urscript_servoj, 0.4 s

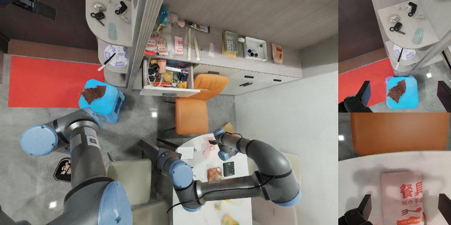R joints -137 -136 -120 -12 93 -67, 255 -754 41, 5 2 -100, 33 -94 0, 87. L joints -44 -54 -111 -84 69 41, 379 373 645, 49 0 -87, 0 -100 0, 88. Camera 143 60 1086, 19 -30 -94, 29 -89 34
servoj([-2.3834, -2.3793, -2.1013, -0.2156, 1.6208, -1.1657]) # right
rq_move(2) # right
servoj([-0.7687, -0.9425, -1.9354, -1.4581, 1.2120, 0.7144]) # left
rq_move(0) # left

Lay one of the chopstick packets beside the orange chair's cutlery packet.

servoj([-2.3823, -2.3307, -2.1118, -0.2537, 1.6202, -1.1652]) # right
rq_move(0) # right
